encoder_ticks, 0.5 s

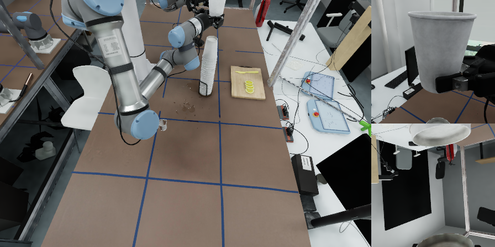R joints 44 -69 117 -15 89 -148, 501 -120 547, 58 81 -2, -81 58 9, 69. L joints -31 -135 -119 -124 -87 -24, 447 -65 516, 52 -77 -38, -83 -56 0, 88. Camera 409 -1123 1010, -3 57 -82, 100 7 2
2548,1262,3379,1883,3057,365,69,1695,515,699,638,1061,1779,88

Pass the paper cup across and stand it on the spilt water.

2548,1262,3379,1883,3057,364,69,1649,470,624,757,1018,1765,87
